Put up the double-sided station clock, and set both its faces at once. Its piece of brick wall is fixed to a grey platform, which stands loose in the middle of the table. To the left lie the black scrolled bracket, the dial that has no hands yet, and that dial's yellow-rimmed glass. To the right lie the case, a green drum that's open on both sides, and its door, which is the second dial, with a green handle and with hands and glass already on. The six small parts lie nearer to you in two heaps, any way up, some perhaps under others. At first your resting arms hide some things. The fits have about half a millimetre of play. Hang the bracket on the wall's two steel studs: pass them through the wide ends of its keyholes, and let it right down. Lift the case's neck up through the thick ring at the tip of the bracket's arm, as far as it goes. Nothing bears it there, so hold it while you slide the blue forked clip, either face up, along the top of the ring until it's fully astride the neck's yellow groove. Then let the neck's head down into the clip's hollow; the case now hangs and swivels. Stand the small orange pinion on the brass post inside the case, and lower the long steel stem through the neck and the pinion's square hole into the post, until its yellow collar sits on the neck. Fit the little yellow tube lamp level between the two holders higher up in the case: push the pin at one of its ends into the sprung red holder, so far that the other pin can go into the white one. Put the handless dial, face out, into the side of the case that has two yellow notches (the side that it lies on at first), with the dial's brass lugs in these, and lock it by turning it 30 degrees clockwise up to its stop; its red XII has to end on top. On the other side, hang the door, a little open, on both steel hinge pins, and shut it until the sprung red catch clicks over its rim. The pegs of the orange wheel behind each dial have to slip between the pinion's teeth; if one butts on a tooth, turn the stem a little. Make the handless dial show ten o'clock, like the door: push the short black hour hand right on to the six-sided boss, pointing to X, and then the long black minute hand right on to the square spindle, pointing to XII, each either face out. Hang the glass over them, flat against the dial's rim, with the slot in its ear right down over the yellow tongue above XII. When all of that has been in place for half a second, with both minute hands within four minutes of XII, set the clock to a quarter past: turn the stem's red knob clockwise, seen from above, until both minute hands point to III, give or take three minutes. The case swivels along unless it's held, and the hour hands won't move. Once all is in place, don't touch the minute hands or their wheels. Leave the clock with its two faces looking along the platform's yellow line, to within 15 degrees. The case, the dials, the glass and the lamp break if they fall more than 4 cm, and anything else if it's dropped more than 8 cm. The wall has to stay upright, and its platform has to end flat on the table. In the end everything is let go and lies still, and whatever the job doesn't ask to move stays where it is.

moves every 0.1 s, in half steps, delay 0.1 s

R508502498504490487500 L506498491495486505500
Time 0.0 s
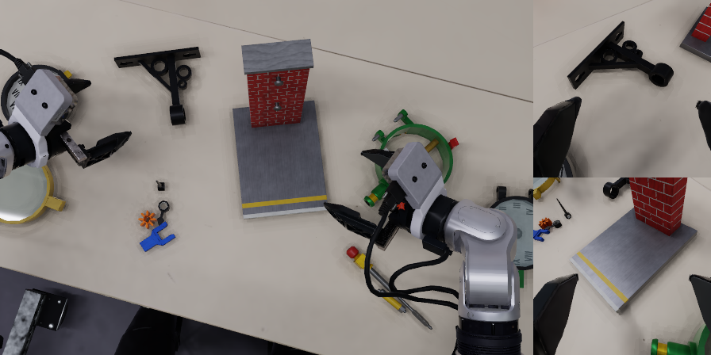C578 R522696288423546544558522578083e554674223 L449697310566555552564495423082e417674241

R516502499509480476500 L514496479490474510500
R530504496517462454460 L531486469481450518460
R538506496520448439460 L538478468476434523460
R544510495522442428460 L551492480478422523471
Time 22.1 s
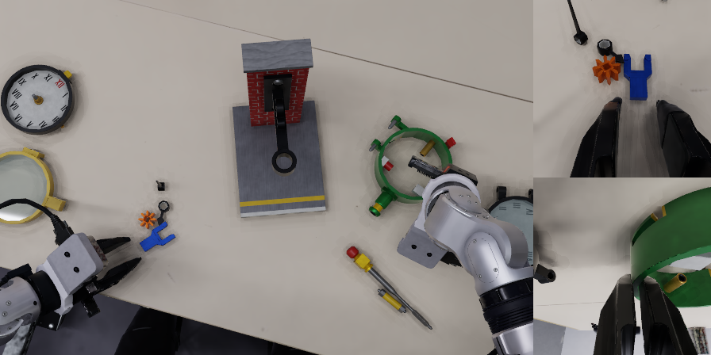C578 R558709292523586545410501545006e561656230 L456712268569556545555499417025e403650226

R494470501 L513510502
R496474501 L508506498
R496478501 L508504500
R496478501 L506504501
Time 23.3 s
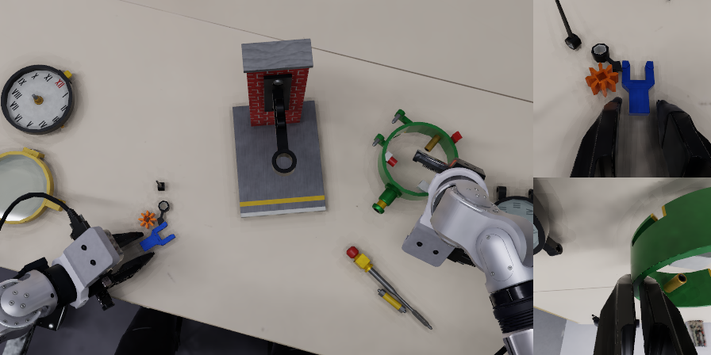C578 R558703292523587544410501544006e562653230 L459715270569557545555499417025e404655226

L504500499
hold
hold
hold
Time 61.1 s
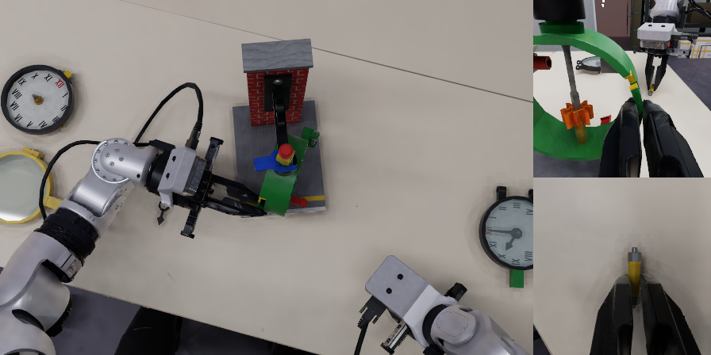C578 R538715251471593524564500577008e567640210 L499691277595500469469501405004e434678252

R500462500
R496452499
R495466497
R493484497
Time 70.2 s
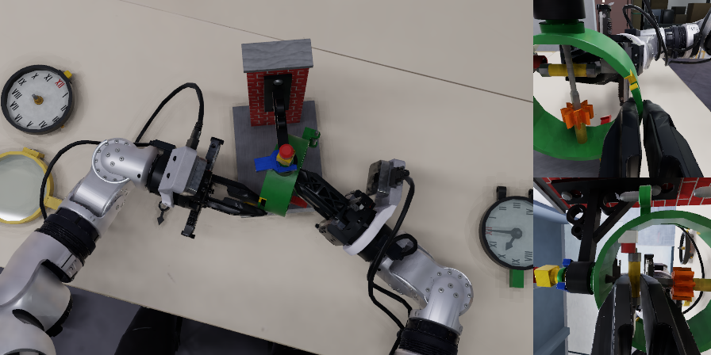C578 R505686288424481562480598507008e537687221 L499691277595499469469500405004e434678252

R504494499
R504494499
R504494499
R504494499
R504494499
R504494501
R504494501
R504494501500498502493
R504494501500494502493
R504494501502488502493
R507494503502484502493
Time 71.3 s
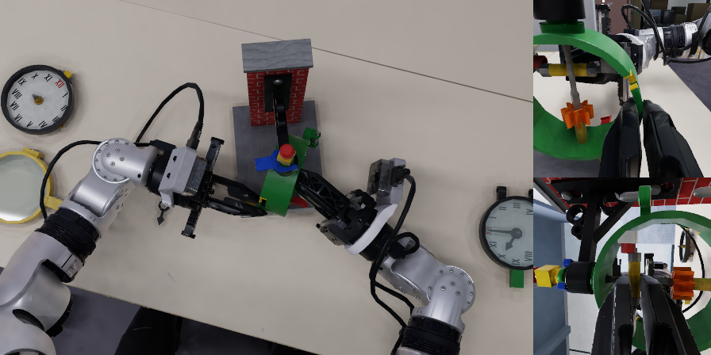C578 R505686288422481559480598506008e539686223 L499691277595499469469500405004e434678252

R504496501502482502493
R505496503500482502493
R504496501500482502493
R504496501500480502493
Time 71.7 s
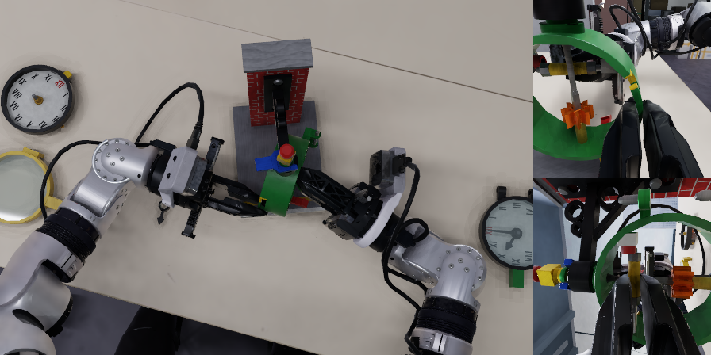C578 R505686288416481551479598504008e542682228 L499691277595499469469500405004e434678252

R504498501500480502493
R504498501500480502493
R506500501500482500493
R504516499496482493493
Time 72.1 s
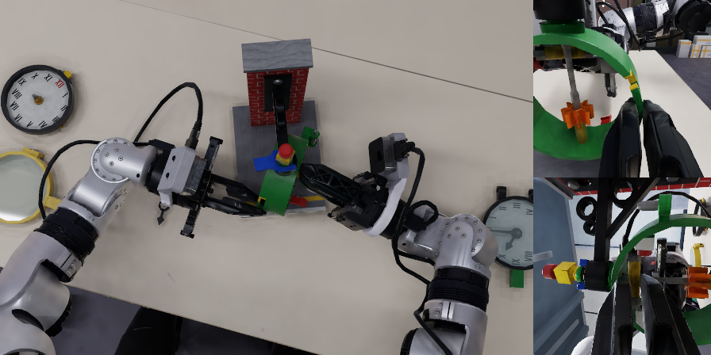C578 R506683288411476539475597502008e544674237 L498691277595500469469501405004e434678252

R504518499496482493493
R504518499498488492493
R504520499498494490493
R502516500498498490493
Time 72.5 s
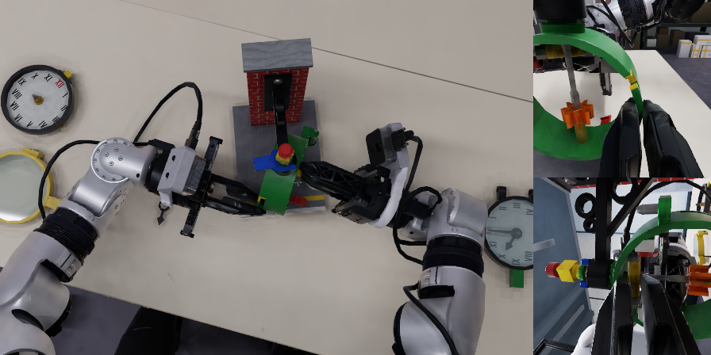C578 R507683289409474532473596502008e542669243 L499691277595500469469501405004e434678252

R502516500496498491493
R502516500496500491493
R502516500496500491493
R502514500494500491493
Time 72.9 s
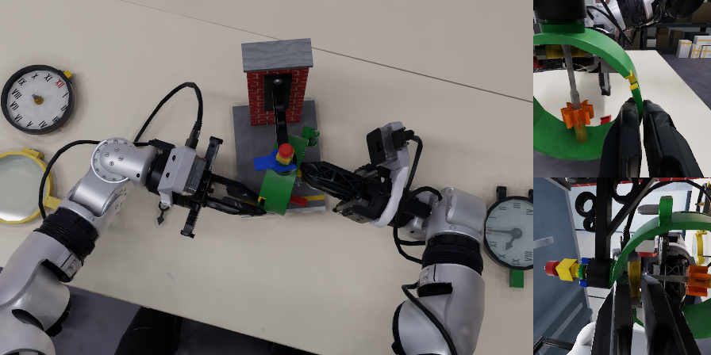C578 R507683289409475532474597502008e542668244 L499691277595500469469500405004e434678252

R502512500494500493493
R502512500496500493493
R502512500497500495493
R502512500497500495493
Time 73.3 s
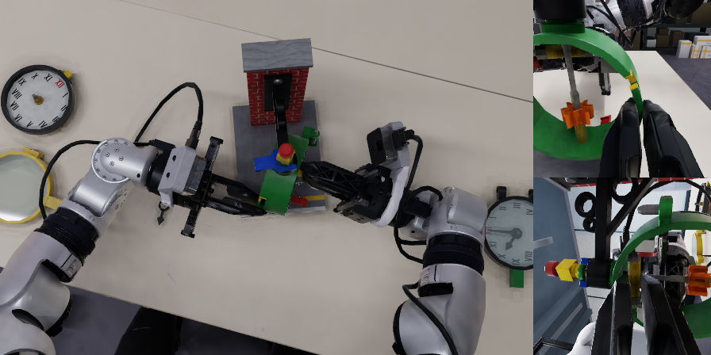C578 R507683289408475532474597501008e542668244 L499691277595500469469500405004e434678252

R502512500497500495493
R500512500497500495493
R502512500
R502512500
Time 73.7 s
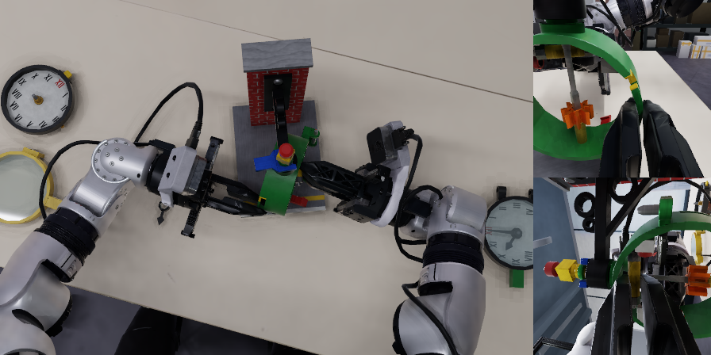C578 R507683289408476532475597501008e542668244 L499691277595500469469500405004e434678252

R502512498
R502512498
R502512498
R503512495
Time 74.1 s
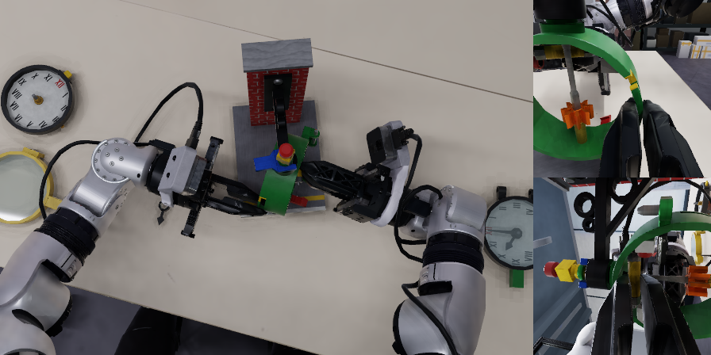C578 R507683289408476532475597501008e542668244 L499691277595500469469500405004e434678252

R502514491
R504512487
R503508485
R505508487
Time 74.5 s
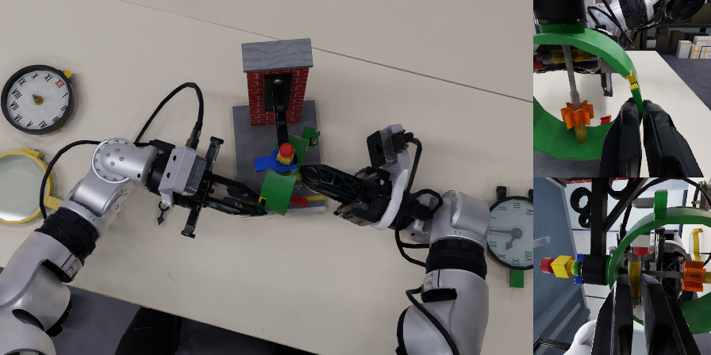C578 R507684287408477532476597501008e543669242 L499691277595499469469500405004e434678252

R510510488
R512510487
R502496491500506502493
R499496494500510502493
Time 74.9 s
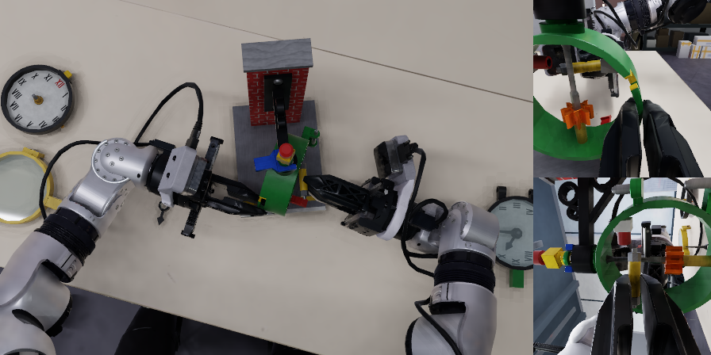C578 R509688285408483534481598498008e546672238 L499691277595500469469500405004e434678252

R500488500501512504493
R499482504503510504493
R496482503503506504493
R496482501503502505493e509500492
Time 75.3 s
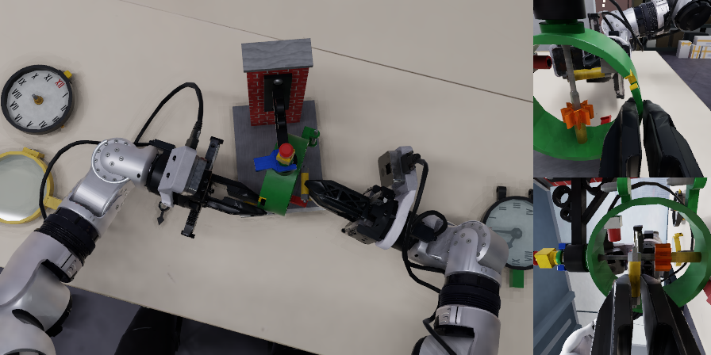C578 R509689285410485541482598498008e547675233 L499691277595500469469500405004e434678252

R494484501503500505493e508494498
R494490499
R492488500503498505493
R496490499
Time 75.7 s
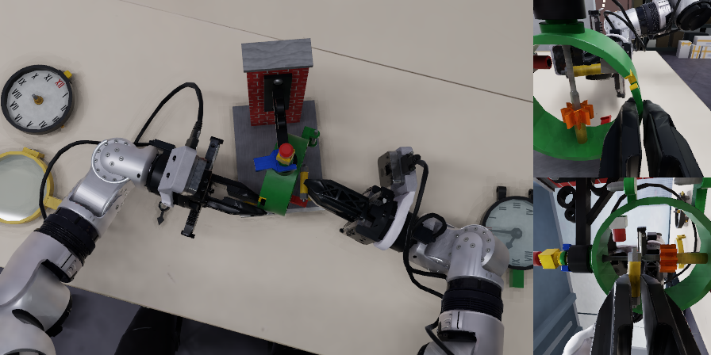C578 R509687285410483541481598499008e548675232 L499691277595500469469500405004e434678252

R500494500
R500496500
hold
hold
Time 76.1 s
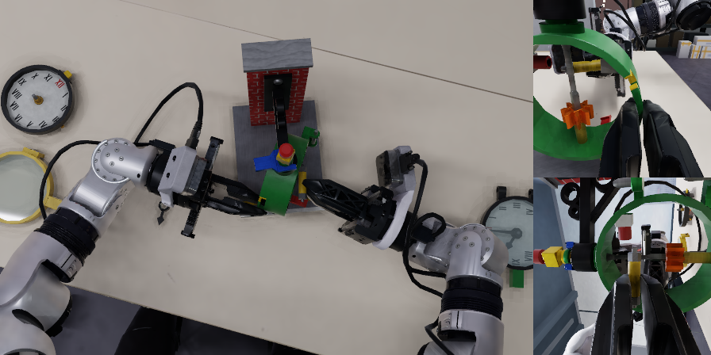C578 R508687285410482540480598499008e548675232 L499691277595500469469500405004e434678252

hold
R498498502500500502493
R496496503503500504493
R495496503
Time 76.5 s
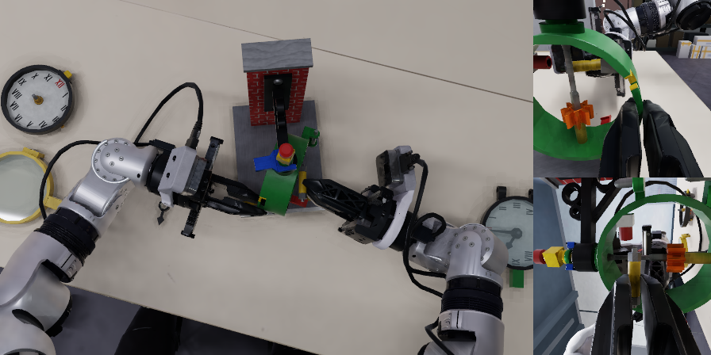C578 R508686285411481540479598500008e548675233 L499691277595500469469500405004e434678252

R492496502503498504493
R494498501
R496502501
R498506498
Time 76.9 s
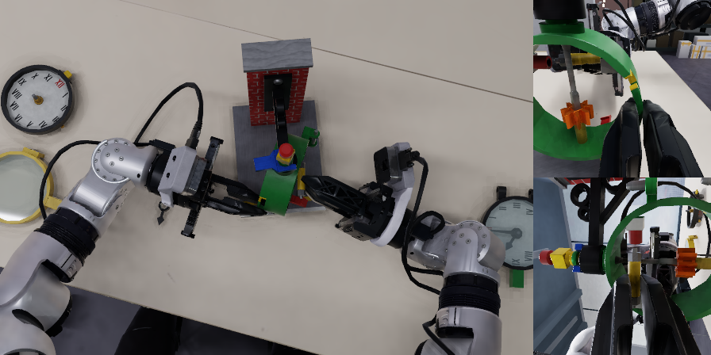C578 R508685285411478540477597502008e548674233 L499691277595500469469500405004e434678252

R498506498
R496504501
R498504500
hold
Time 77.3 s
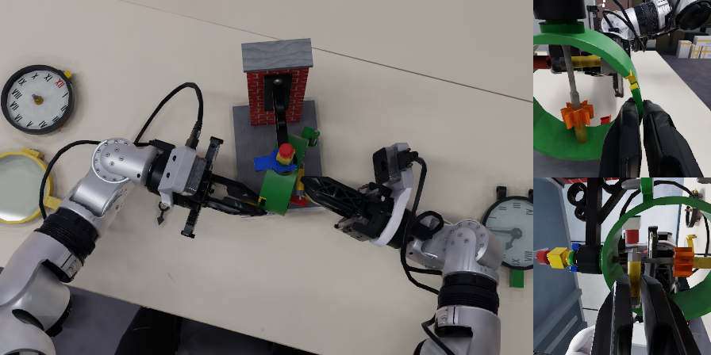C578 R508685285411478539477597501008e548674233 L499691277595500469469500405004e434678252

hold
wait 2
R498498500
R496496501500498500493
R496492501
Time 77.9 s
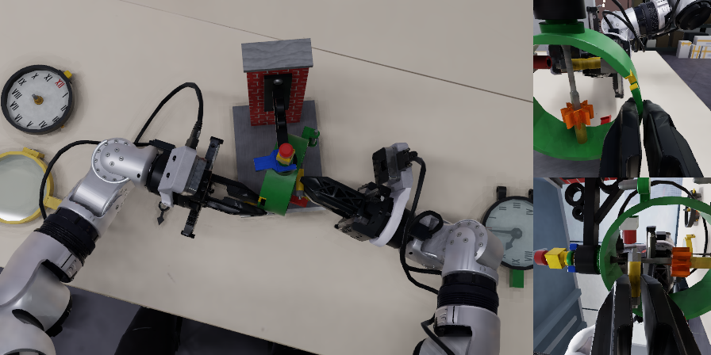C578 R507686285410479539478597501008e547674234 L499691277595500469469500405004e434678252

R496490501500496500493
R496492503
R496494503
hold
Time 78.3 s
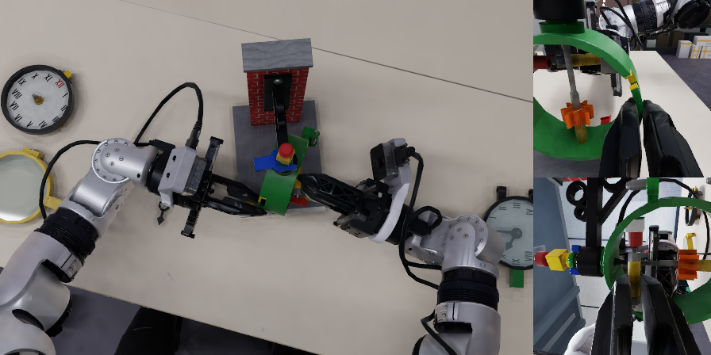C578 R507685286410480538478598501008e547674235 L499691277595500469469500405004e434678252

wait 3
R500500502
R501500504
R501500506
R501502506500502500493
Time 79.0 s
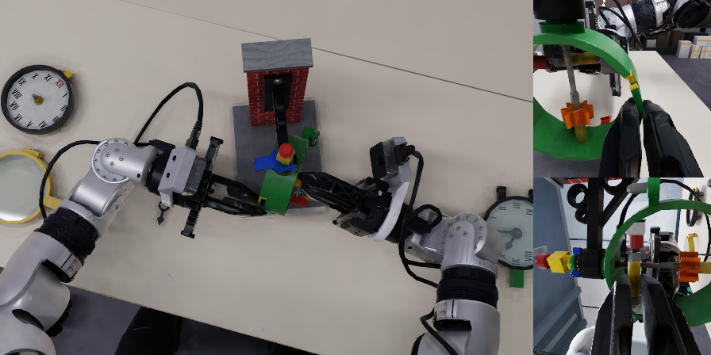C578 R507684286410479538478597501008e547673235 L499691277595500469469500405004e434678252

R502502508500504500493
R502500510
R504500507
R503500505
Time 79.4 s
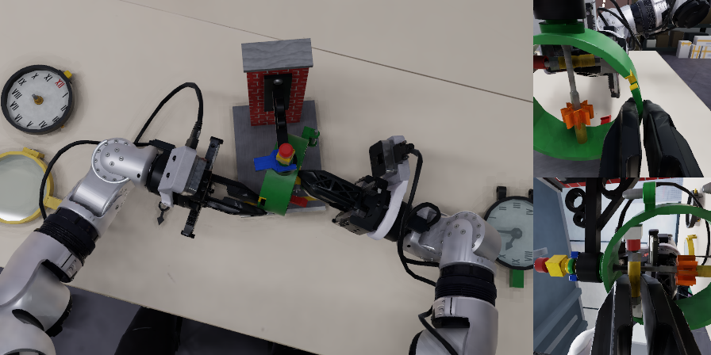C578 R507685287410479539477597500008e547673236 L499691277595500469469500405004e434678252

hold
hold
hold
hold
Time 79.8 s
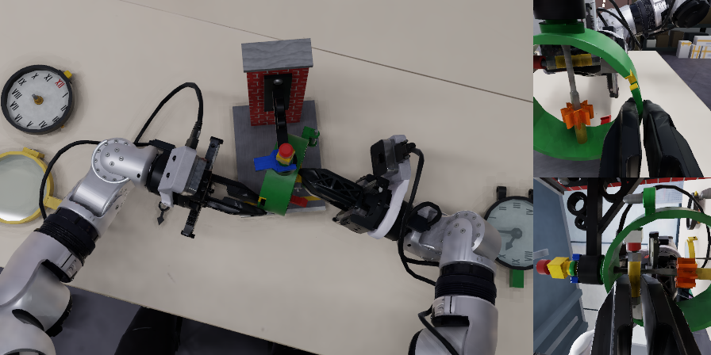C578 R507685287411479539477597501008e547673236 L499691277595500469469500405004e434678252

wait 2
L500500500500498500496
R500498502 L502500498500494500496
L504500497500492500496
R500498502 L504498497502492500496
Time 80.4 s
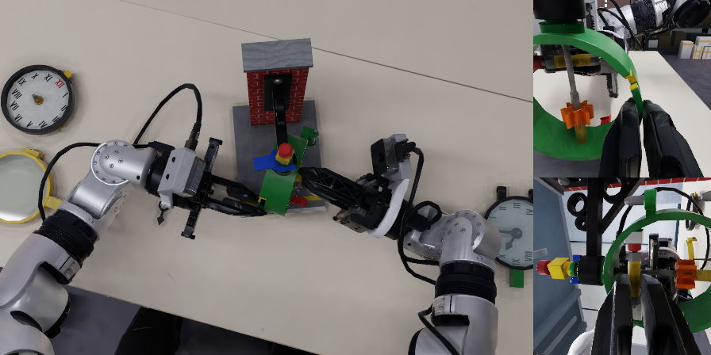C578 R507685288410479539478597501008e547673236 L499691277596499471471500404004e434678251

R500500502 L504500499502492500496
L504498499502492500496
R498500502 L504498499502494500496
L504498499500494500496
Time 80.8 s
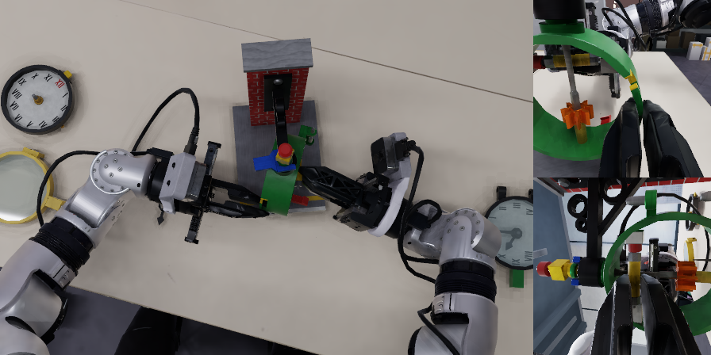C578 R507685288410479539478597501008e546673237 L499691277597499476476500403004e432679250

hold
hold
hold
hold
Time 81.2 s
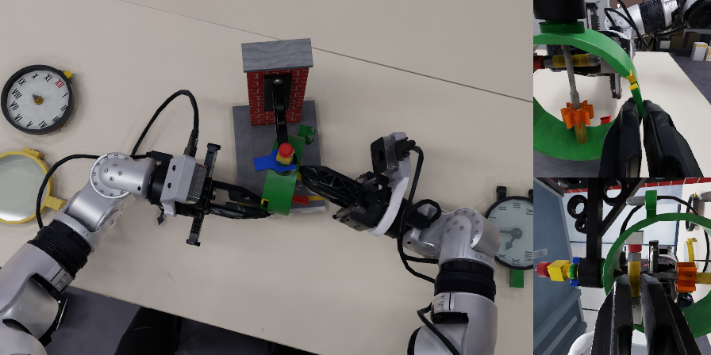C578 R507685288410479539478597501008e546673237 L500691277598499478478500402004e431679249

R498500502 L502500500502494500496
L504500497502490500496
R496500503 L504498497502488500496
L504498497500490500496
R498500502 L506498499500490500496
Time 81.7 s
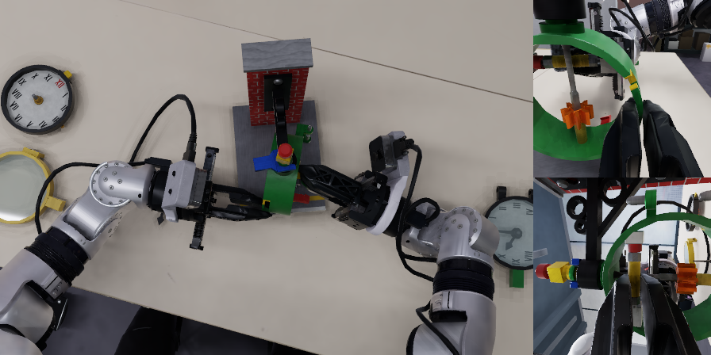C578 R506685288410479539477597501008e546673237 L500691277599499484484501401004e429680247

R498498502 L506498499500490500496
R498500502 L506498499500490500496
R496500503 L504498499500488500496
R496498503 L506498499500488500496
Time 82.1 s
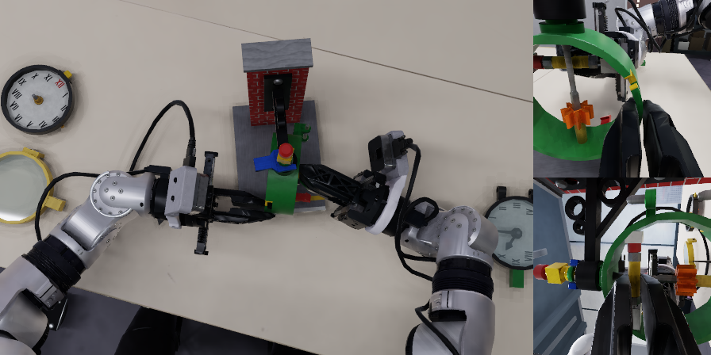C578 R506685289410479539478597501008e546673237 L501691277600500491491500400004e428680245

R496498503 L506498499502488500496
R498498502 L506498499502490500496
R496498503 L504498499500490500496
L504498499500494500496
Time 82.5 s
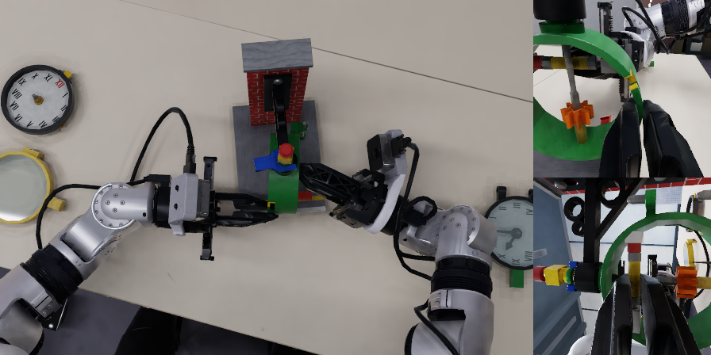C578 R506685289410479539478598501008e546673238 L502691277600500498498501400004e427681243

hold
hold
hold
hold
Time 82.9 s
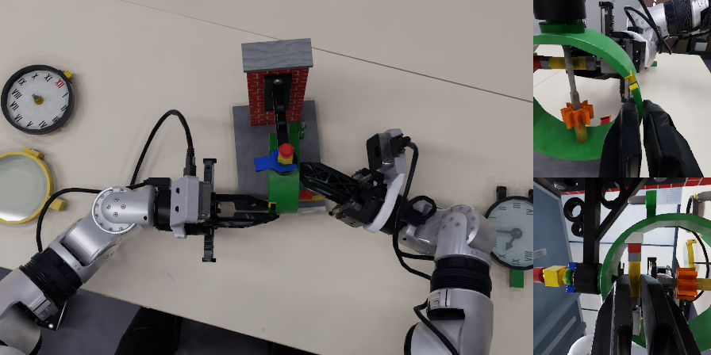C578 R506685289410479539478598501008e545673238 L502691277600500499499501400004e426681243

R500498498
hold
R499498494
R501498494
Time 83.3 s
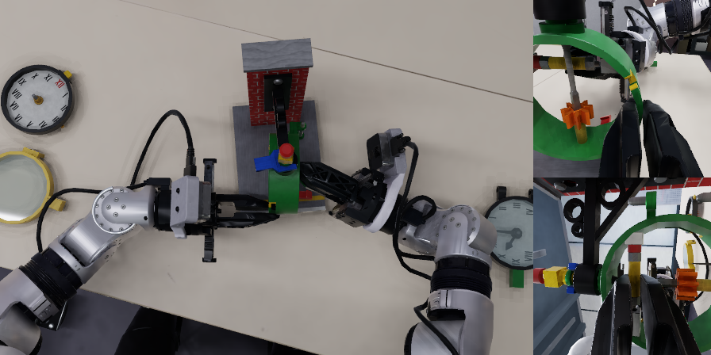C578 R506685289411480540478598501008e546673238 L502691277600500499499501400004e426681243

R501498494
R501498494
R501498496
hold
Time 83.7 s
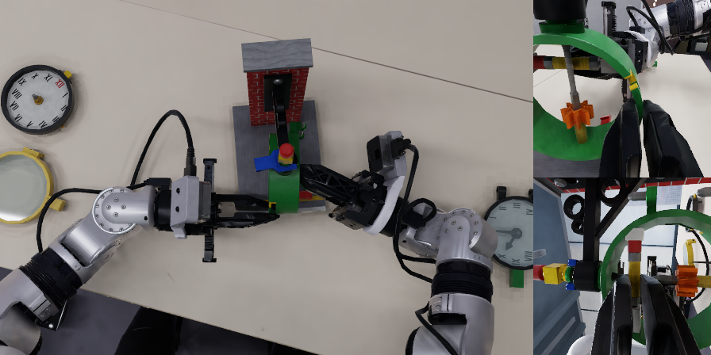C578 R506685288411480540478598501008e546673237 L502691277600500499499501400004e426681243

hold
hold
R499498496500502502493
R501498494
R499498496500502502514
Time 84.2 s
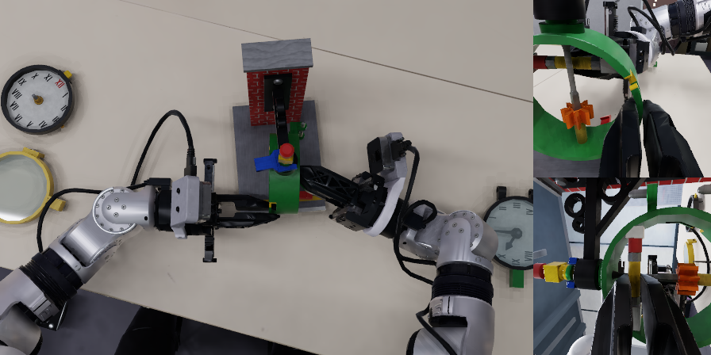C578 R506685288411479540478597501008e546674236 L502691277600500499499501400004e426681243

R500498498500500500507
hold
R502504502
R502506502
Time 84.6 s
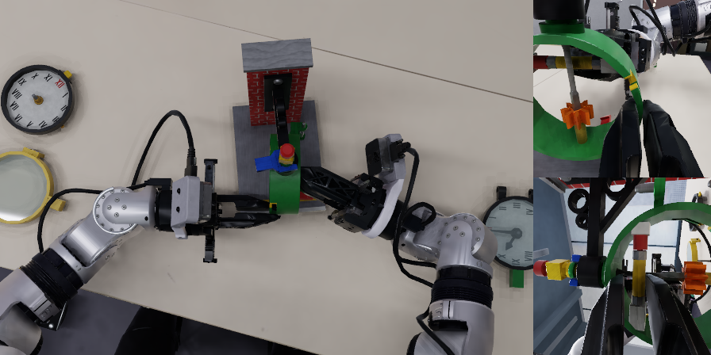C578 R505684288411478540477597502015e546674235 L502691276600500499499500400004e426681243

R502504502
R502504500
R508506498 L498500500500498500514
R511504496 L498500500500498500512
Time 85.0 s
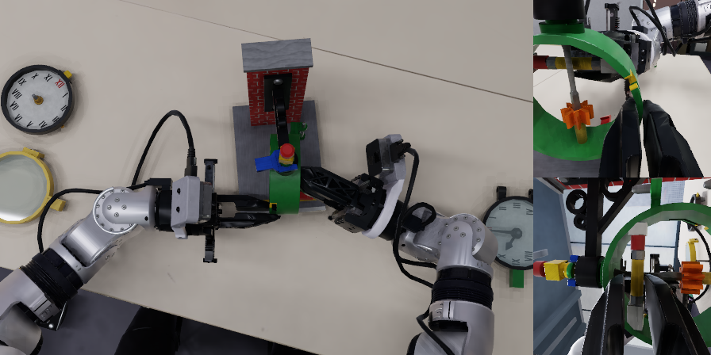C578 R506684288411478540477597502015e547674235 L502691276600500499499500400006e426681242

R526510487504498497500 L488500500500500500509
R536512476507498494500 L478498502
R529514460533496481500 L453500509506502509500
R514508446560494472500 L432500518510504518500
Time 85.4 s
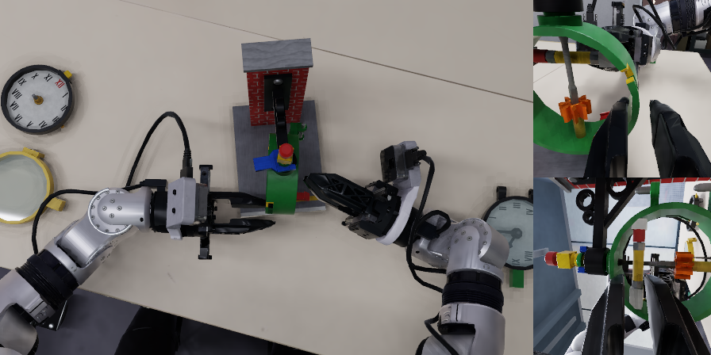C578 R511685284411478540479598507015e549674232 L499692276600503499499501400015e423678243

R499504443580490463500 L413506534521510543508
R496502450588490460500 L409508545529514562508
R496506460588490460500 L403514556535516574505
R499508465588490460500 L401520555534518579500
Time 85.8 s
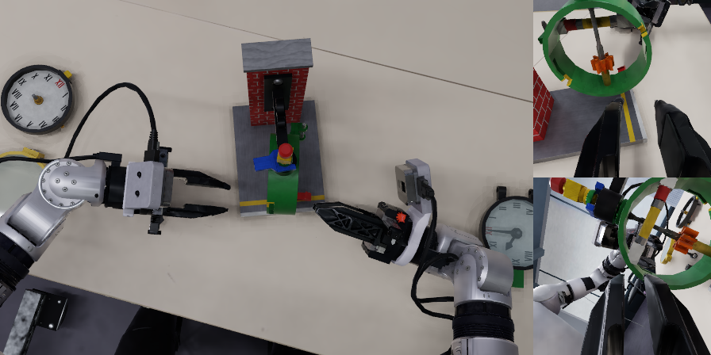C578 R512687275405482526497586551015e553675224 L483694283593536494487515402022e417668246

R499512474588490460500 L397524555535516581500
R500516478587492458500 L391526557533516583500
R500518488587492458500 L388524559535516583500
R499520494588492460500 L386524562535516583500
